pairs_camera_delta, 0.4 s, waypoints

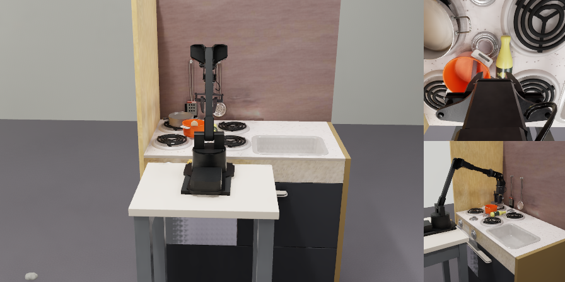R -11 -113 1874, -3 96 28, 100 5 -5, 31. Camera 623, 0 -94 -34

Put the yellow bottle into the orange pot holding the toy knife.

position x=+17 y=+17 z=+57 rotation rx=-10.5 ry=+0.0 rz=-1.0 grip=-1
